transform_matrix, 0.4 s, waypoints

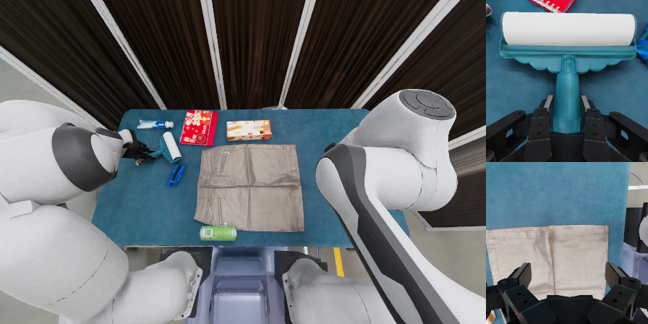R 322 -245 304, -3 1 -100, -100 0 3, 85. L 491 467 28, 23 -39 -89, -86 -51 0, 29. Camera 151 -4 837, 37 3 -93, 5 -100 -1
right matrix: 0.004 -0.999 -0.032 0.322 -1.000 -0.005 0.013 -0.245 -0.013 0.032 -0.999 0.304; gripper: 0.085
left matrix: 0.450 -0.862 0.231 0.491 -0.767 -0.506 -0.394 0.467 0.457 0.000 -0.889 0.028; gripper: 0.029

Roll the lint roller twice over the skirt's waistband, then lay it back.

left matrix: 0.450 -0.863 0.229 0.490 -0.770 -0.505 -0.390 0.466 0.453 -0.001 -0.892 0.051; gripper: 0.000
